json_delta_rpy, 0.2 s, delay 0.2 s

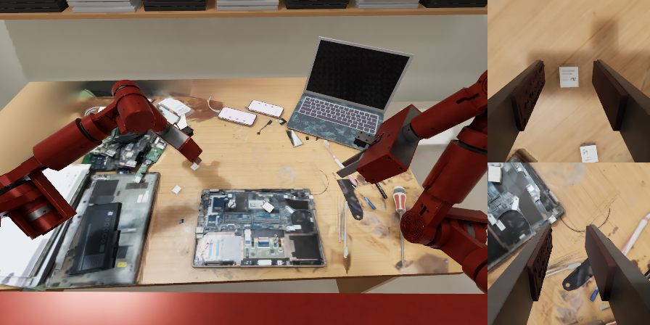R 457 -246 155, 24 31 -92, 80 -60 1, 26. L 578 162 53, 26 -23 -94, -65 -76 1, 39. Base. Head 0 52. Camera 113 0 605, 63 0 -78, 0 -100 0

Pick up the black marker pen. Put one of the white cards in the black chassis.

{"right": {"position": {"x": 0.6, "y": -2.4, "z": -1.0}, "rotation": {"roll": -0.4, "pitch": 0.0, "yaw": -0.4}}, "left": {"position": {"x": 0.3, "y": 0.0, "z": 0.0}, "grip": 0.41}}
